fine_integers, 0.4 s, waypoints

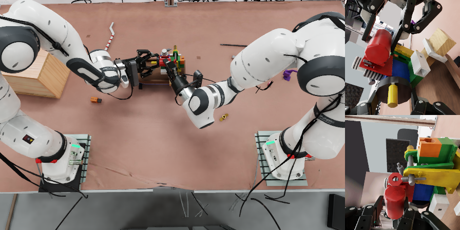R 359 29 215, 89 46 -2, -1 -3 -100, 38. L 417 75 160, 39 -90 -22, -50 -1 -86, 56. Camera -225 8 1027, 37 -1 -93, -2 -100 0
35911,2863,21522,-14282,8525,-8541,3788,41707,7452,16016,10434,-21774,19375,5633

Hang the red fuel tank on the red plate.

36033,3078,21267,-14316,8484,-8513,37,41718,7462,16015,10421,-21767,19376,1635
